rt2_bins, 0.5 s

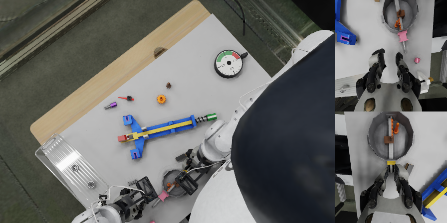R 144 21 18, -3 46 -89, 99 11 3, 16. L 173 204 50, -6 -52 -85, -99 12 -1, 28. Camera 189 84 1082, 14 -12 -98, -63 -78 0

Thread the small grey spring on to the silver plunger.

0 128 128 128 128 128 128 253 151 136 127 148 128 104 193
